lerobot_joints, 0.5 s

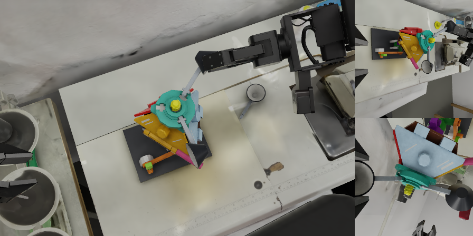R joints 82 -103 -67 -115 46 -28 -21, 399 -129 280, 27 93 -26, -32 34 88, 51. L joints 47 88 59 -130 51 28 -70, 318 222 335, -6 -70 -71, -100 9 0, 34. Camera 148 47 799, 32 -14 -94, -39 -92 0
{"right_j1.pos": 82.4, "right_j2.pos": -103.1, "right_j3.pos": -67.2, "right_j4.pos": -114.8, "right_j5.pos": 46.4, "right_j6.pos": -27.6, "right_j7.pos": -20.6, "right_grip.pos": 48, "left_j1.pos": 47.0, "left_j2.pos": 87.7, "left_j3.pos": 58.5, "left_j4.pos": -130.2, "left_j5.pos": 50.8, "left_j6.pos": 27.9, "left_j7.pos": -70.0, "left_grip.pos": 32}

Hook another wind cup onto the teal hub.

{"right_j1.pos": 82.8, "right_j2.pos": -103.1, "right_j3.pos": -66.8, "right_j4.pos": -115.8, "right_j5.pos": 46.6, "right_j6.pos": -26.7, "right_j7.pos": -20.2, "right_grip.pos": 10, "left_j1.pos": 47.0, "left_j2.pos": 87.7, "left_j3.pos": 58.5, "left_j4.pos": -130.2, "left_j5.pos": 50.8, "left_j6.pos": 27.9, "left_j7.pos": -70.0, "left_grip.pos": 33}
